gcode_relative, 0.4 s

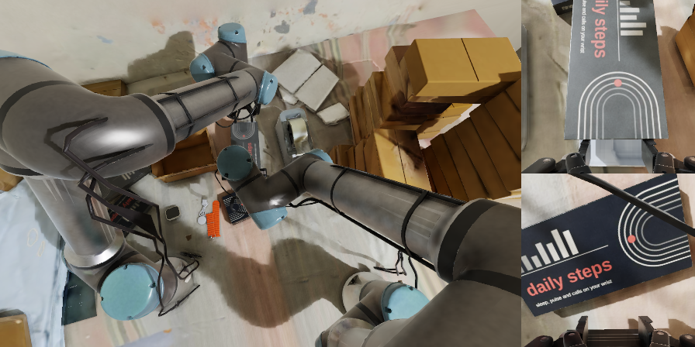R 351 91 45, 26 3 -96, -13 99 0, 56. L 577 121 53, -23 -3 -97, -13 99 0, 56. Camera 81 2 761, 37 5 -93, 7 -100 -3

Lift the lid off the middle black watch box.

T1 G91 G1 X-22.6 Y-6.6 Z2.1 A0.1 B0.9 C1.0 S56.4
T2 G91 G1 X-22.7 Y-3.9 Z-1.1 A-0.4 B0.7 C0.6 S56.6
